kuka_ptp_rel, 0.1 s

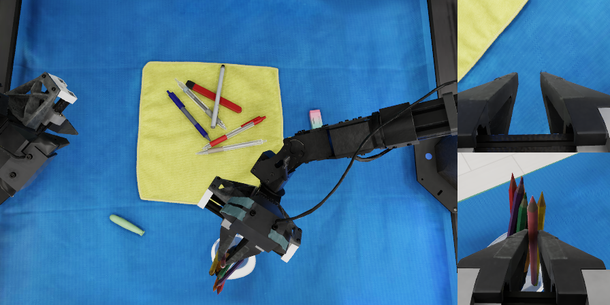R joints 6 11 21 74 41 -108, -179 -2 154, -68 48 -56, 52 85 9, 6. L joints 1 -42 52 -1 58 48, 3 252 167, 0 -37 -93, -68 68 -27, 17. Camera -162 4 791, 22 -1 -98, 1 -100 2

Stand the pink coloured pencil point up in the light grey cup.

R: PTP_REL {A1 0.00, A2 -0.06, A3 -0.05, A4 -0.08, A5 0.06, A6 0.11}
R: GRIP(0.0)
L: GRIP(17.1)
